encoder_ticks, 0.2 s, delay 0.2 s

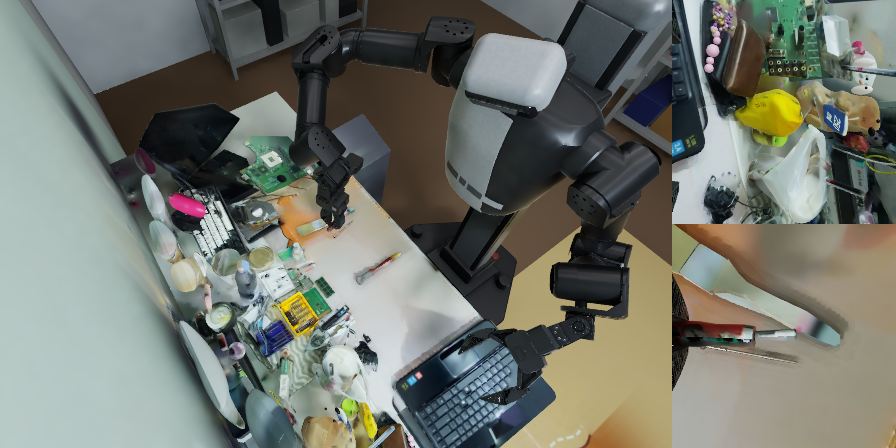R joints -87 -52 107 -102 42 -54 54, 358 -223 65, 1 -1 -100, -37 93 -1, 16. L joints 19 10 29 -153 -13 73 -55, 380 337 194, 78 -22 -58, -27 -96 0, 92. Camera 701 301 1085, -30 -43 -85, -82 57 0
1058,1451,3262,884,2522,1439,2659,16,2267,2164,2374,306,1900,2884,1425,92

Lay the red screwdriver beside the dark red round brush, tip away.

1049,1487,3246,859,2679,1316,2536,0,2267,2164,2374,306,1900,2884,1425,92
